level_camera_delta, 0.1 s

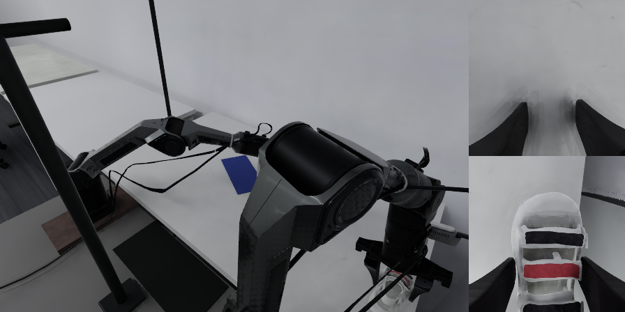R 304 486 262, 14 98 -13, 75 -19 -64, 54. L 193 554 483, 44 80 -41, -65 -4 -76, 41. Camera 569, 0 57 82, 100 0 0

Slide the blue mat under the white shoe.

R500500500500500500460 L492469541499484505459
